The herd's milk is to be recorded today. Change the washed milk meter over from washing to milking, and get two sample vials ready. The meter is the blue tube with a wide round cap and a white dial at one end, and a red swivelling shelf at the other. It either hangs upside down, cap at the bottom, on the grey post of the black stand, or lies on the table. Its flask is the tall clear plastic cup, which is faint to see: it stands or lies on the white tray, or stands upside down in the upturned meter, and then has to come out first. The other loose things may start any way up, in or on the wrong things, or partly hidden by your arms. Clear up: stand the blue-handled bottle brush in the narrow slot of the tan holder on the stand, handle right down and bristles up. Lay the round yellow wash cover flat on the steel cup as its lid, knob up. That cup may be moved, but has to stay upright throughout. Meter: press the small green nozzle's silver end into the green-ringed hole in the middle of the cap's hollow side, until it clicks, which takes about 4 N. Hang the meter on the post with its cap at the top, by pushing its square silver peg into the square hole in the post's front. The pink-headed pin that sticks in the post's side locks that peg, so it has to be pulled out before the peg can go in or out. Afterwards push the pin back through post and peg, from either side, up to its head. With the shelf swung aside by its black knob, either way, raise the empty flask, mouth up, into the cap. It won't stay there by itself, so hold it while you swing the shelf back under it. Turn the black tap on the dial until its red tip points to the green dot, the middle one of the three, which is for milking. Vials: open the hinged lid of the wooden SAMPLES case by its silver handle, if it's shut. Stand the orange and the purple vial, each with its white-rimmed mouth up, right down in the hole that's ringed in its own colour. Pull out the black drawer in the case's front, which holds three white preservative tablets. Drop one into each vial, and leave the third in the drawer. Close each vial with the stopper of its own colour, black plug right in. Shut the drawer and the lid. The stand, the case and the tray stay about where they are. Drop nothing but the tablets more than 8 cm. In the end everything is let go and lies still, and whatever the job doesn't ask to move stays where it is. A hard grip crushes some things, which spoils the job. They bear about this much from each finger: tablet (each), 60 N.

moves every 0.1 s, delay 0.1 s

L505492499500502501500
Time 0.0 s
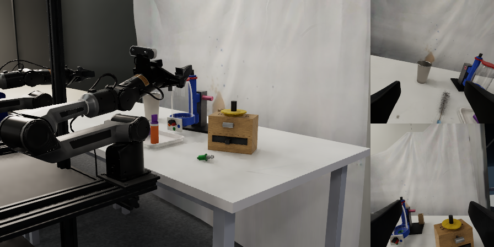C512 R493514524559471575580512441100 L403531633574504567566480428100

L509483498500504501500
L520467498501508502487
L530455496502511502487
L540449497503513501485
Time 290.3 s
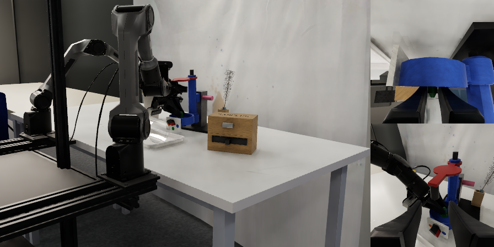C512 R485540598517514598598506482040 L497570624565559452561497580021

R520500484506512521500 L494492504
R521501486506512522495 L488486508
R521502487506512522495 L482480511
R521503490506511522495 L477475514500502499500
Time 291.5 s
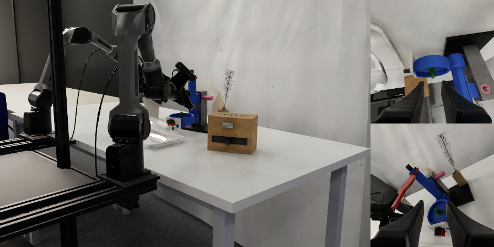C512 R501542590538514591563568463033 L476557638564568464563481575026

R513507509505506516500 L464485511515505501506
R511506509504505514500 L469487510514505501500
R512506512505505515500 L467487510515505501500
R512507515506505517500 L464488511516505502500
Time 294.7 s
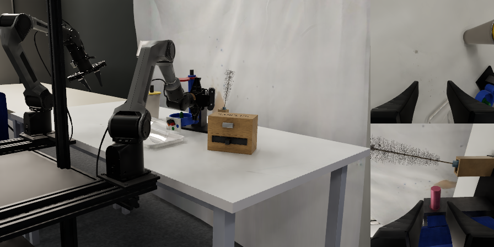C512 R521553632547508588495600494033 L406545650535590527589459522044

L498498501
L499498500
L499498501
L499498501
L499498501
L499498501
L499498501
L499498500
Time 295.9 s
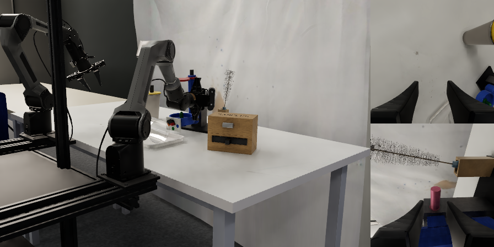C512 R521553632547508588495600494033 L406545650535589529589459521044

R502500503
R505501505
R509502510500499500500
R511502512
R510502509
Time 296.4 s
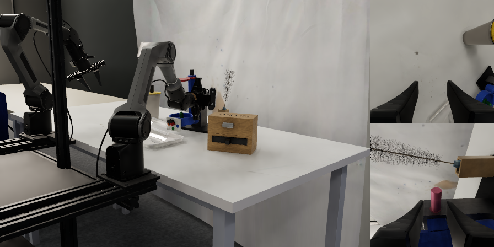C512 R523553634547507588495600494033 L406545650535589529589459521044

R508502508
R506501508
R506501508
R506501507
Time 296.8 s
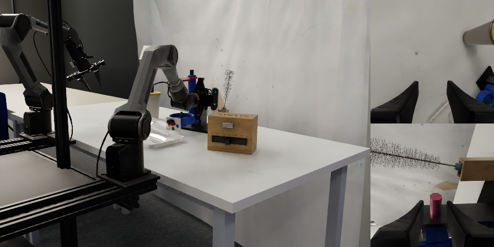C512 R525553637547508588495600494033 L406545650535589529589459521044

R506501506
R506501507
R505500506
R504501503
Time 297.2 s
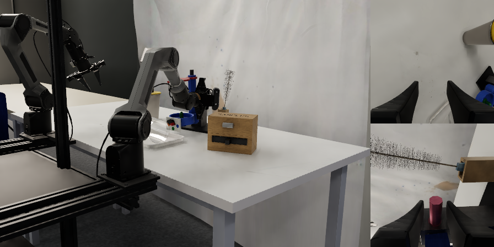C512 R526554640547508588494600494033 L406545650535589529589459521044

R503501501
R503500499500499499467
R503500499500499499467
R503500499500499499483
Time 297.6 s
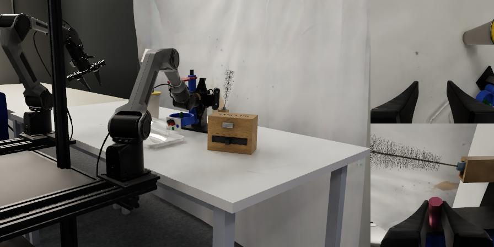C512 R526554641546508588495600494018 L406545650535589529589459521044

R503500499500500499483
R503500499500500499483
R503500499
R503500499
R503500499
R503500499
R503500499
R503500499
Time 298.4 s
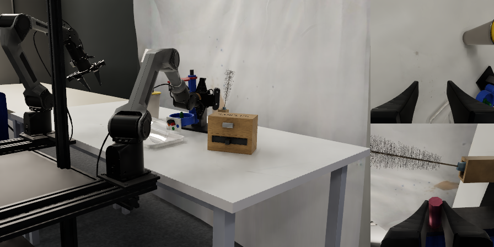C512 R526554641546508588495600494018 L406545650535589529589459521044

R502500499
R502500499
R502500499
R502500499
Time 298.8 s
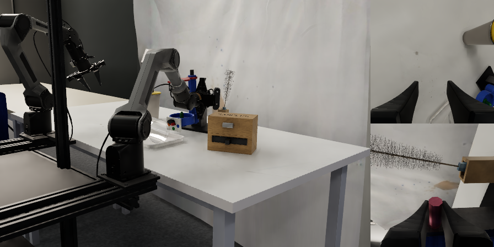C512 R526554641546507589496600494018 L406545650535589529589459521044

R502500499
R502500499
R502500499
R502500499
R505500496
R509500494
R515501489
R521501484
R524501481
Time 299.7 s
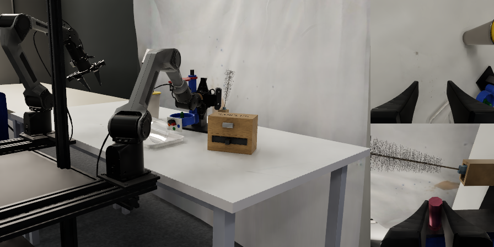C512 R528554640545507589496600494018 L406545650535589529589459521044

R521501483
R514500487
R505500493
R502500495
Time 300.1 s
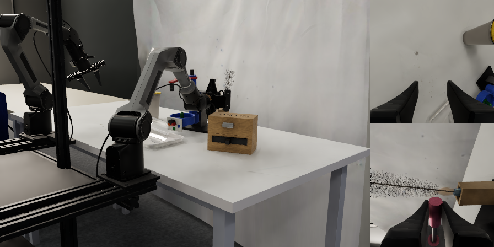C512 R537554634547507588496600495018 L406545650535589529589459521044

R500498496
R500496496
R501494496
R501493496
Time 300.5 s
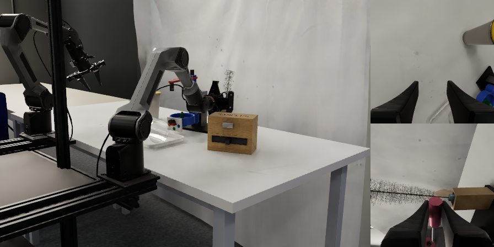C512 R539556632547509588495600493018 L406545650535589529589459521044

R501491497
R499490499
R496490500
R494490501
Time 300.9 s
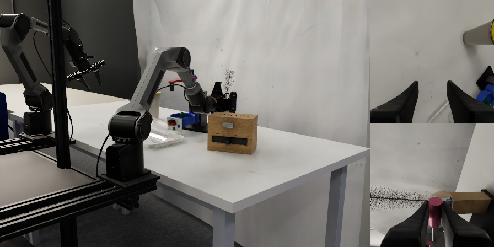C512 R541557630547509588495600492018 L406545650535589529589459521044

R493490502
R494490502
R494490502
R494490502
R494490502
R494490502
R494491502
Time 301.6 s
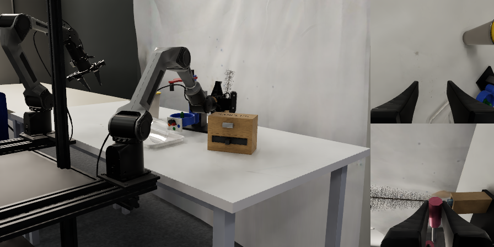C512 R541556630547509588495600493018 L406545650535589529589459521044

R495495502
R495498502
R496500502
R496500502
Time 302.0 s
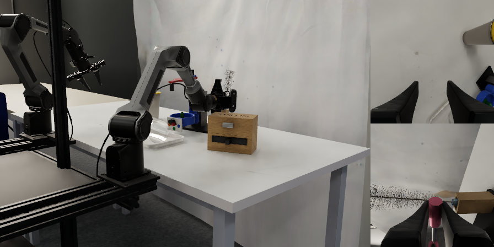C512 R541554630547507588495600494018 L406545650535589529589459521044

R496500502
R496500502
R496500502
R497500501
R498500501
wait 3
R496498497
R494496493
R494491486497501503490
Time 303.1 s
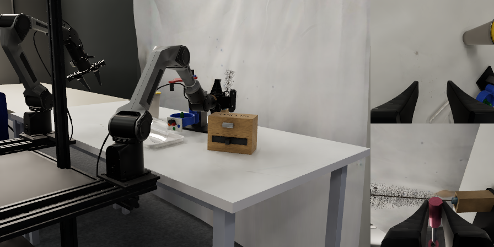C512 R540554630547508588495600494018 L406545650535589529589459521044

R496488480494503505490
R501484473490505510490
R505482468487506514490
R504479462485507517490
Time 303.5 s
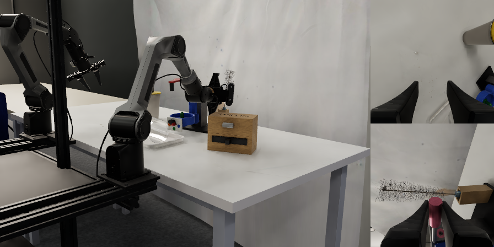C512 R537548624547516587489599487018 L406545650535589529589459521044

R505475455484508519490
R500474449485508519490
R494473446486508520490
R489481449487506517490
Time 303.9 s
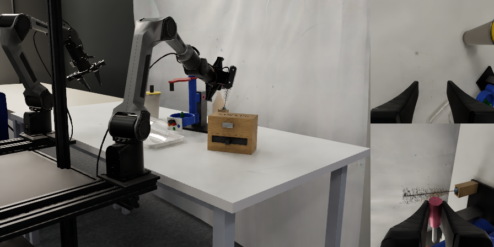C512 R537536610548537579470592475018 L406545650535589529589459521044

R486488454488504515490
R485493458489503515490
R483499459489503515490
R481503459488502514490
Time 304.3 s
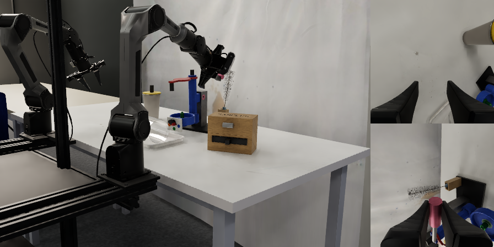C512 R531528596544553572455583467018 L406545650535589529589459521044

R481505460489503514490
R480512461489503515490
R478517461488503516490
R480519465489503515490
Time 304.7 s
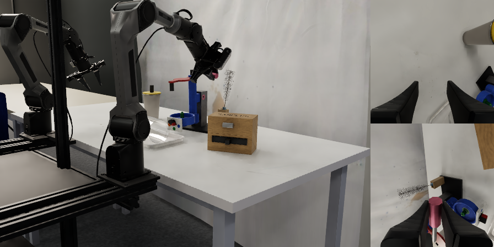C512 R525528584538566565445572459018 L406545650535589529589459521044

R480524467488502515490
R480528468488503515490
R481529471488503515490
R481532472488503515490
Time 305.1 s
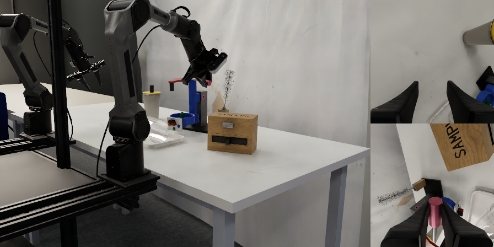C512 R518534574529578555435559452018 L406545650535589529589459521044

R481534472488503515490
R482534473489503514490
R481535474488503514490
R481536474488503514490
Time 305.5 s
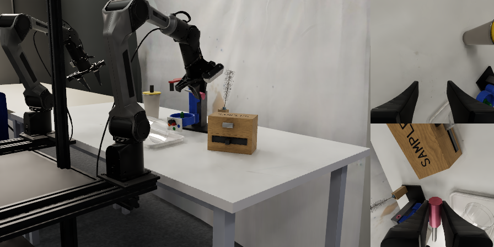C512 R512543565519587545427543447018 L406545650535589529589459521044

R481537475488503514490
R481538474488503514490
R481540474487504515490
R480541473487504515490
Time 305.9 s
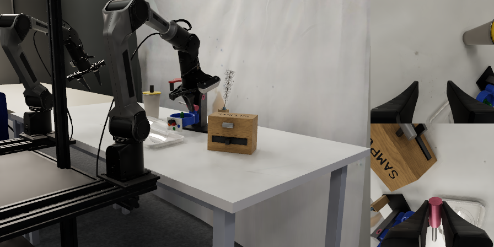C512 R507553558510593535422529445018 L406545650535589529589459521044

R479541473486504515490
R478541472486504514490
R479539473487504514490
R481539476489504512490
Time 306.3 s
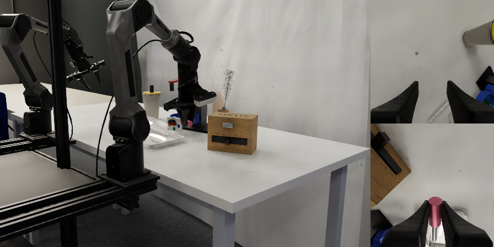C512 R501565550500597523418513444018 L406545650535589529589459521044

R484537481491503511490
R489529487494503508490
R493526492496502505490
R495524495497502504490
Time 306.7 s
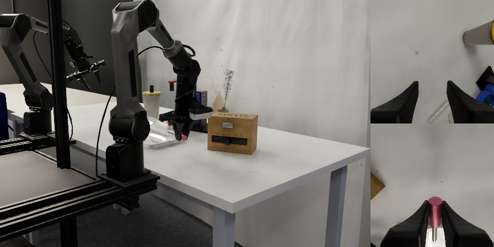C512 R497575545492599515416502445018 L406545650535589529589459521044

R496523496498502504490
R496517497498501504490
R496515497498501503490
R495514496498501503490
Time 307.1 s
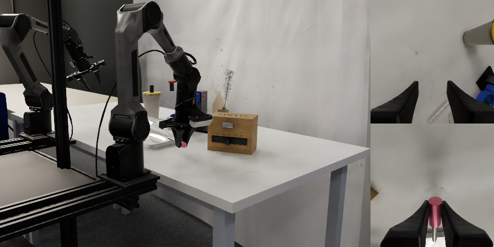C512 R497580545492599515416501446018 L406545650535589529589459521044

R495515496498501504490
R494514496498501504490
R495514496498501504490
R495514496498501503490
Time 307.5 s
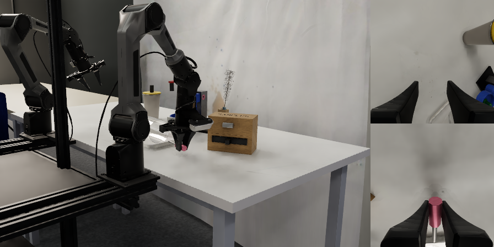C512 R497583545492599515416501446018 L406545650535589529589459521044

R495513495497501503490
R495510495497501504490
R494508496497501504490
R494506496498501504490
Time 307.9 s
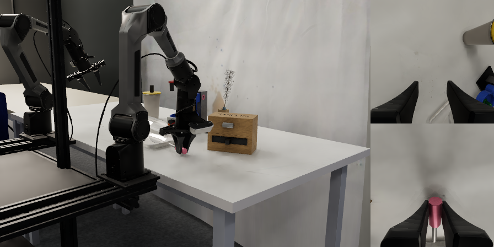C512 R497585545492599515416501446018 L406545650535589529589459521044

R494506496498501504490
R494505496498501504490
R494505495498501503490
R494506495498501503490
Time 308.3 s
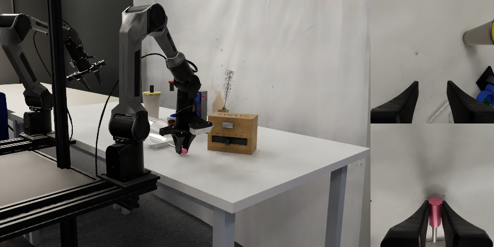C512 R497585545492599515416501446018 L406545650535589529589459521044

R495505495498501503490
R495505496498501504490
R494505496497501504490
R495504496497501504490
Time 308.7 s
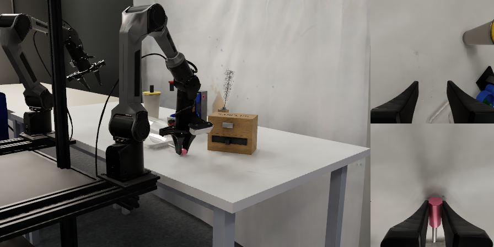C512 R497585545492599515416502446018 L406545650535589529589459521044

R495504496498501503490
R495505497498501503490
R496504497498501503490
R495504496498501504490
R495505496498501504490
R495505496498501503490
R495504496498501503490
R496504498499501502490
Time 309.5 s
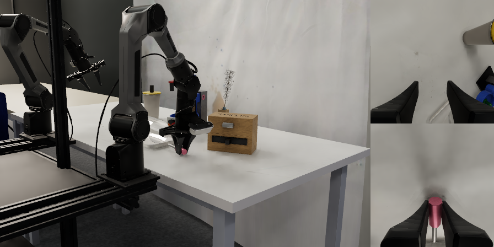C512 R497585545492599515416502446018 L406545650535589529589459521044

R498504499500500500490
R498504499500500500520
R497504498499500501520
R495504497499500502515
R494504496498500503500
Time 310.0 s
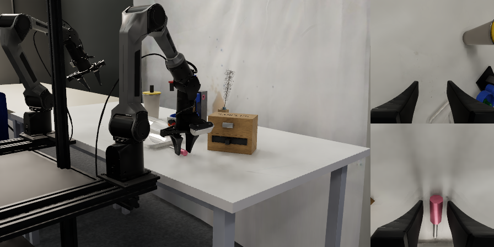C512 R498585545495598517416504446036 L406545650535589529589459521044

R494504496498500503500
R494503496498500503500
R494503496498500503500
R494498496498500503500
R494493496498500503500
R495484498
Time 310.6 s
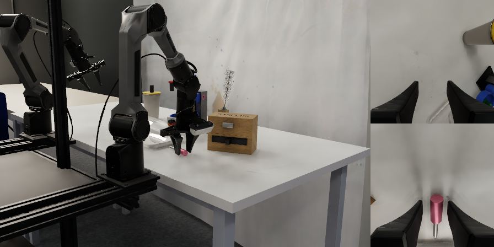C512 R498585546495598517416505446037 L406545650535589529589459521044

R496477498499499502500
R499475504501495499500
R502476508502491496500
R505479514504487493500
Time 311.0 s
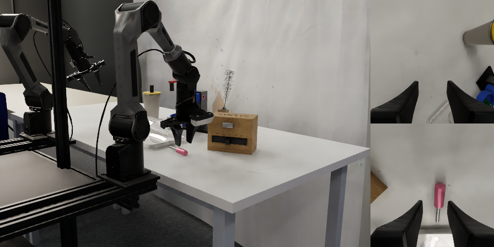C512 R499577547497598520418509444037 L406545650535589529589459521044

R506480517505484491500
R507480519506483490500
R508480521506483489500
R509479522507483487500
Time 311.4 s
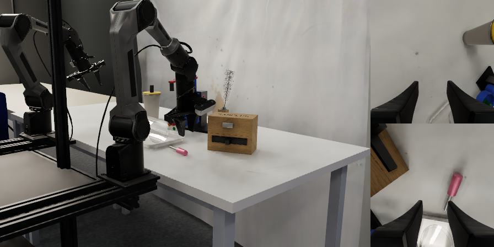C512 R501570553504596527430522432037 L406545650535589529589459521044

R510479523507483486500
R510479524507483486500
R511478525507484486500
R511478525507484485500
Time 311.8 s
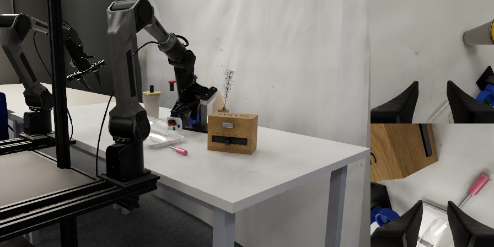C512 R505562561513592537448538424037 L406545650535589529589459521044

R511478525507485484500
R512479526507485483500
R512479526506485483500
R513479527506486482500
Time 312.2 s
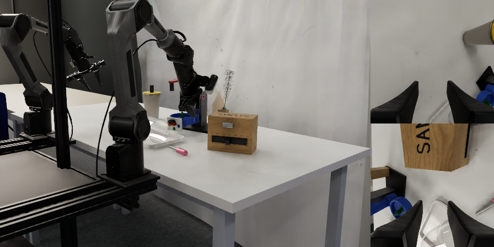C512 R509555570522585548469553421037 L406545650535589529589459521044

R513481528506486482500
R514483529506487482505
R515486529505487481505
R515488530504488481500
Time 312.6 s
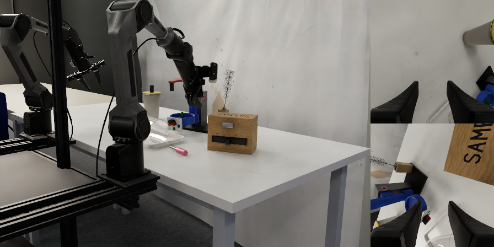C512 R513547578531574559493564424040 L406545650535589529589459521044

R516490530504488481500
R516492531504489480500
R516493532504489480500
R515496533505489480500
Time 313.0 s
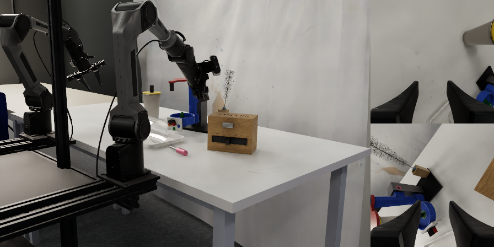C512 R519543588538563568517568428041 L406545650535589529589459521044

R514497532504488480500
R513499532504488480500
R512501532504488480500
R509503532505488481500
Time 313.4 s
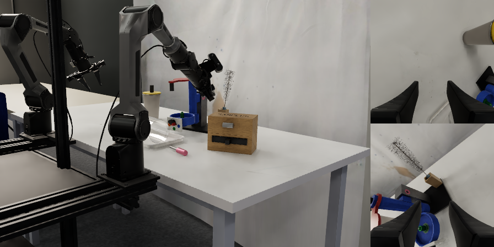C512 R523542598542550576541564436041 L406545650535589529589459521044

R508505531505488481500
R506507529504487481505
R504507528504486480505
R503508525504486481500
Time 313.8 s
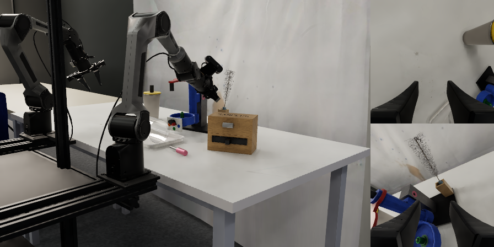C512 R524543608538536585563558447044 L406545650535589529589459521044

R502508523504487481500
R499508521505486482500
R496508519505486482500
R494507516505485483500
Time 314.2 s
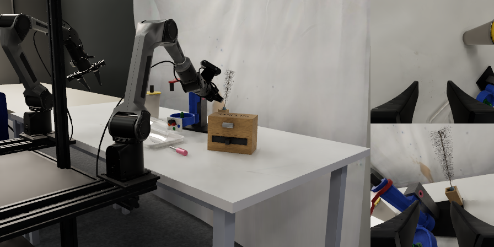C512 R523545616529524593581546463046 L406545650535589529589459521044

R492506514504485483500
R490504512504485483500
R489503510504485483500
R488501507504485483500
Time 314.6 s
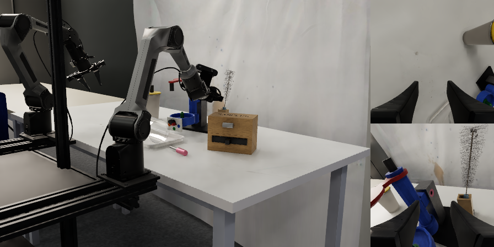C512 R519546621515514598593531481046 L406545650535589529589459521044

R487499505504485483500
R487497503504486483500
R487495502504486483500
R489496503504488485500
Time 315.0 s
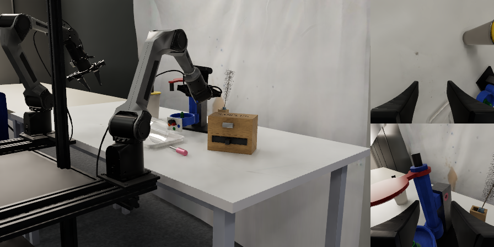C512 R512544623498507600599513501046 L406545650535589529589459521044

R491498504503490487500
R496501503502494491500
R501505505500498495500
R504508507
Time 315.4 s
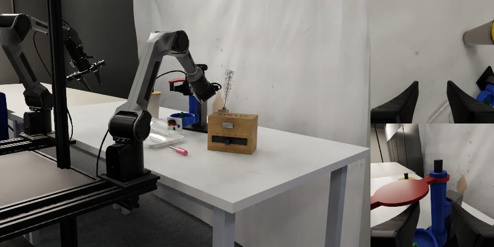C512 R508541624486504599599500514046 L406545650535589529589459521044

R505509509499501499500
R504511509
R504511510499501499500
R503511510
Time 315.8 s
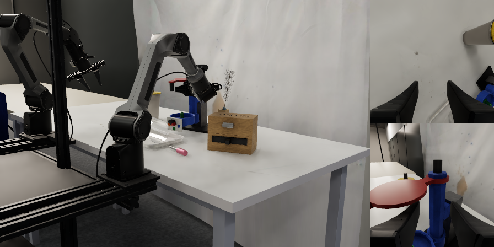C512 R508542626486503599599498515046 L406545650535589529589459521044

R503510507
R504509504
R505508503
R505508503
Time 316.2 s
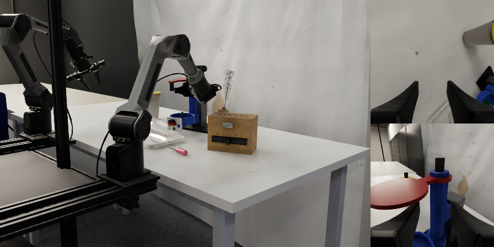C512 R508542627485503599599497515046 L406545650535589529589459521044

R505508503
R506507503
R506508502
R506508502
R506508502
R506508502
R506508502
R505506502
R504503501
R502500501
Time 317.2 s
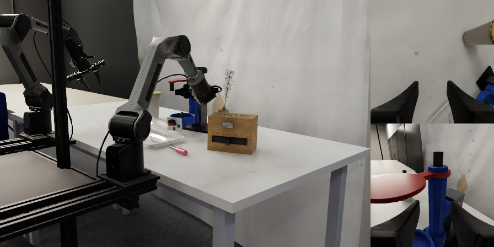C512 R508544628486505599599497514046 L406545650535589529589459521044

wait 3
R501500504
R500500508
R499500514500501500500
R498500517
